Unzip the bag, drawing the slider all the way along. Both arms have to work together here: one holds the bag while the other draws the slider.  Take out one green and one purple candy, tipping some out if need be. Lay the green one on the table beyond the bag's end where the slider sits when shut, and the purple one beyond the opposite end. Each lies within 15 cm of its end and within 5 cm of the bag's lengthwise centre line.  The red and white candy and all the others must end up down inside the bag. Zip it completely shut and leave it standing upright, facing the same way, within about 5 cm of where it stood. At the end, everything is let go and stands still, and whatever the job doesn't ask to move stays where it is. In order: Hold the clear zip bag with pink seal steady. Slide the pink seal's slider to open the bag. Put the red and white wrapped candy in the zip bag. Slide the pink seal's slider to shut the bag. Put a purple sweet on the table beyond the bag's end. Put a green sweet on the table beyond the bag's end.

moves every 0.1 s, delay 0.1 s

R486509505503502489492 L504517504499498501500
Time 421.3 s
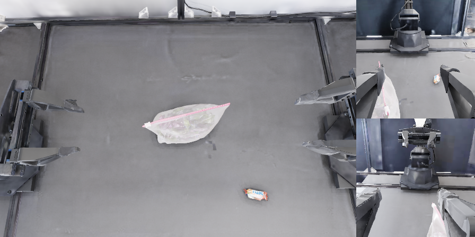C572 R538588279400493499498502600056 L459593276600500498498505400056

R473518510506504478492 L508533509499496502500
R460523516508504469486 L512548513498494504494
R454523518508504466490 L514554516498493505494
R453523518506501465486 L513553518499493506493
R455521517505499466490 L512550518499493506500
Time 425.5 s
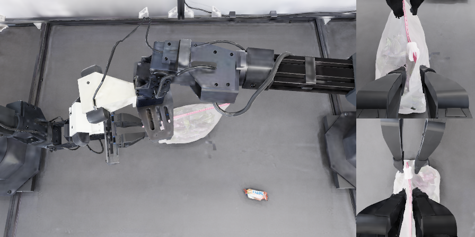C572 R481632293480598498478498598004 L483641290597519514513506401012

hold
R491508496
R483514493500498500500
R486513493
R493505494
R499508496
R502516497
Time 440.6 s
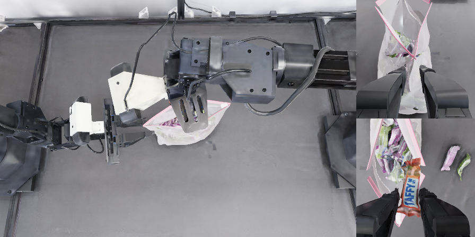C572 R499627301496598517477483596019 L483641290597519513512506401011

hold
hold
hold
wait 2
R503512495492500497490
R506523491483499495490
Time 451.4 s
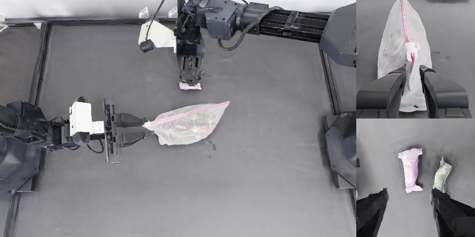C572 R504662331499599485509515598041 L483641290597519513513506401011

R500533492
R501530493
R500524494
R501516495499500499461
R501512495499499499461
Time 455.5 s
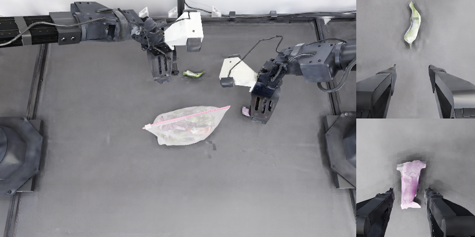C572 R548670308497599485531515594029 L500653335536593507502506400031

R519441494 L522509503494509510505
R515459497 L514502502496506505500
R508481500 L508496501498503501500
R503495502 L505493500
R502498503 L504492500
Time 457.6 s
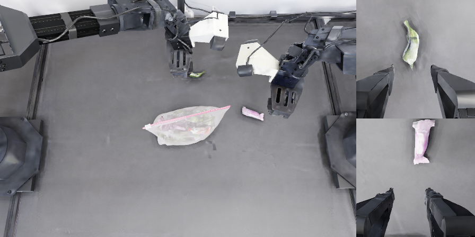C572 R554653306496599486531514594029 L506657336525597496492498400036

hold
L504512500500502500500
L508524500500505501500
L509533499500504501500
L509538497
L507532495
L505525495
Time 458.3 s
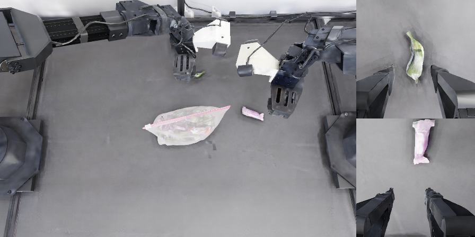C572 R554653306496599486531514594029 L509663337526597497489500401036

L502517496499501502464
L501512496499501501464
L500511496499501501479
L499511495499501502488
L499511496499501502488
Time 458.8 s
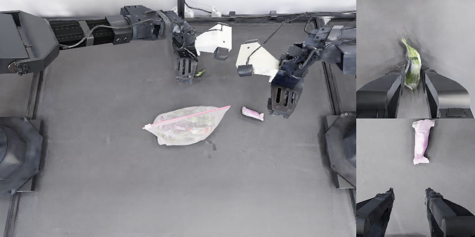C572 R554653306496599486531514594029 L510667337526596497489500401013

L498511496499501502488
L499511496
L499510496
L498509496
L498509496
L498509496
L498509496
L498495496500494500490
L498481496501488499490
L485468486500479499490
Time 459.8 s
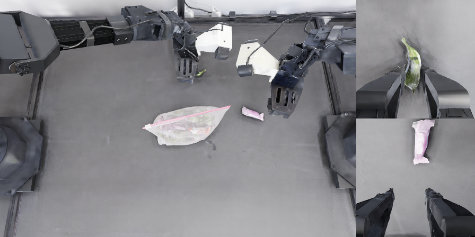C572 R554653306496599486531514594029 L511667337527596497490500400013

L472456478500472498490
L457459468500470500490
L445470461499471502490
L439478456499473502490
L437481455500474500490
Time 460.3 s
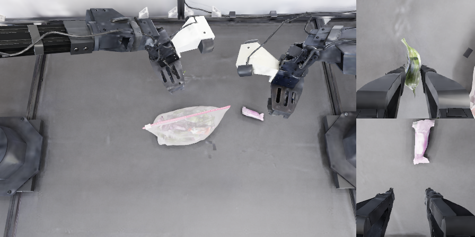C572 R554653306496599486531514594029 L495653326523597507537498407013

L437483456501476498490
L437486455502477497490
L442498450501479497490
L448510446500481497490
L466533447500484503490
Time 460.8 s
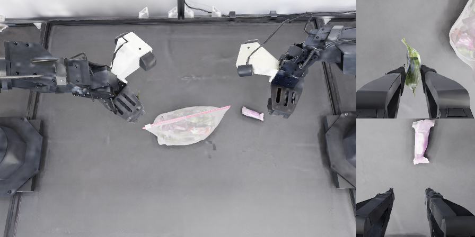C572 R554653306496599486531514594029 L471646308523596516568496427013

L480551450501486509490
L489552468502494508490
L492545483502500505490
L493534498501501503490
L493528501501500503490
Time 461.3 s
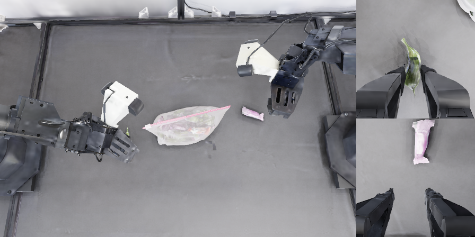C572 R554653306496599486531514594029 L463661290517596520580499440013

L493519502501500503518
L492512502501500503518
L493508502501500503513
L492507502501500503500
L493507501
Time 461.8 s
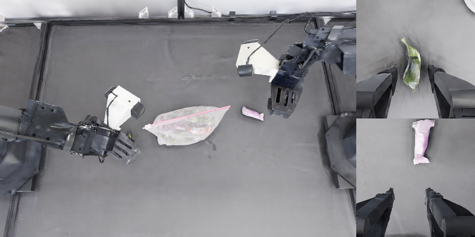C572 R554653306496599486531514594029 L463666290517596521580499440029

L492506501
L494505501
L497503501
L498502501
L498484500
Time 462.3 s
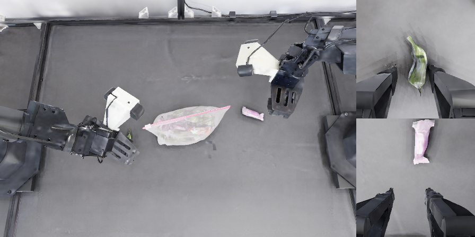C572 R554653306496599486531514594029 L462668290515597521580501440029

L498467500
L489449498
L481440496
L487458496
L496480497
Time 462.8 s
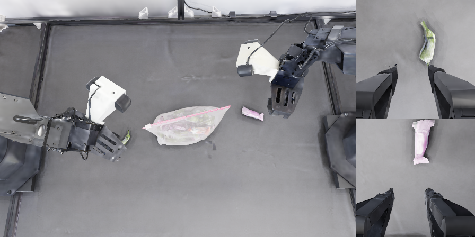C572 R554653306496599486531514594029 L456652290513597522580503440029

L502493499
L503496499
L504496499
L504496499
L504496500
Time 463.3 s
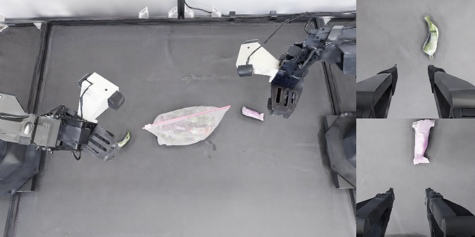C572 R554653306496599486531514594029 L454650289513597522580503440029

L503497500
L502498500
L502499500
hold
hold
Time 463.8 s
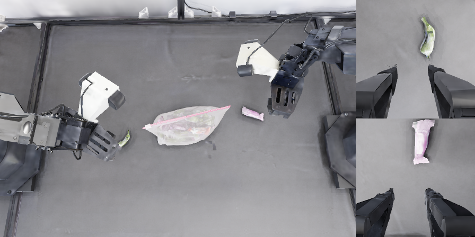C572 R554653306496599486531514594029 L455649289514597521580502440029

hold
hold
hold
hold
hold
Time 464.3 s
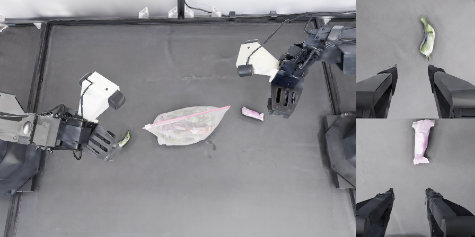C572 R554653306496599486531514594029 L455649289514597521580501440029

hold
hold
hold
hold
hold
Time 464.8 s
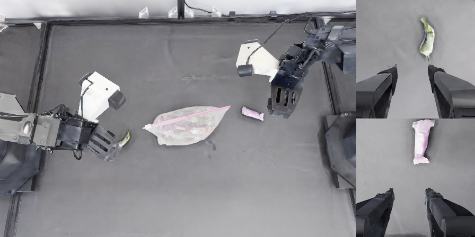C572 R554653306496599486531514594029 L456649289514597521580501440029

done
